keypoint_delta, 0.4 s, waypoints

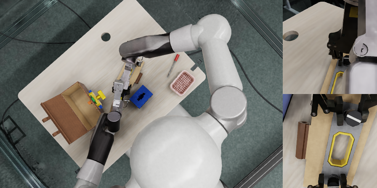R -43 1381 240, 0 100 -1, -96 0 28, 27. L -94 1386 142, 12 64 76, 99 -1 -14, 21. Camera 1421, 0 100 6, 100 0 0

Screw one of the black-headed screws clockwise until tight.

R500498501499499543502500462 L500500500495500501504500499
